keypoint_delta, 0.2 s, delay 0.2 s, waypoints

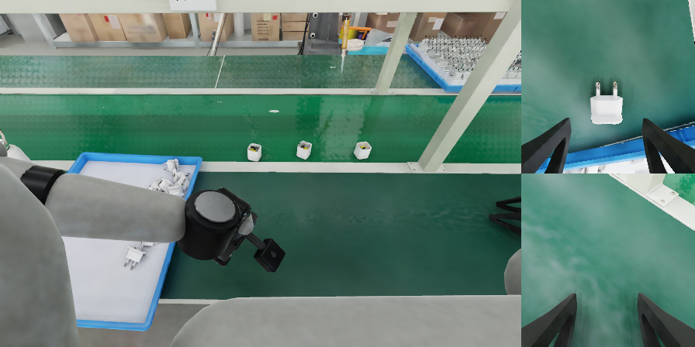R 573 517 363, -55 57 61, 71 -6 70, 50. L -81 479 258, -24 96 13, -51 -1 -86, 58. Base. Camera 539, -1 72 69, 100 1 0

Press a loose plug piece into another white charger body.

R420490574497525435463515469 L500500501499499493503501501 B500500500
